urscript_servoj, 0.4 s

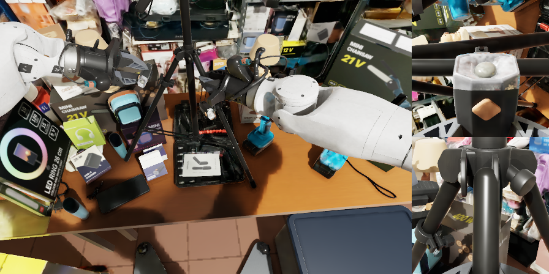R joints 34 -49 -42 -98 111 -4 4, 580 -1 364, 64 73 -26, 75 -66 0, 15. L joints 148 48 -137 -60 -16 -58 -16, 602 164 368, 36 -78 -52, -16 49 -86, 32. Camera 104 -1 790, 57 0 -82, 0 -100 0
servoj([0.5860, -0.8554, -0.7246, -1.7026, 1.9425, -0.0620, 0.0693]) # right
rq_move(211) # right
servoj([2.5899, 0.8332, -2.3927, -1.0439, -0.2734, -1.0191, -0.2782]) # left
rq_move(165) # left

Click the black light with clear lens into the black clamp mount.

servoj([0.5868, -0.8561, -0.7242, -1.7055, 1.9427, -0.0621, 0.0686]) # right
rq_move(255) # right
servoj([2.6203, 0.8128, -2.4638, -1.0932, -0.2476, -0.9676, -0.3057]) # left
rq_move(255) # left
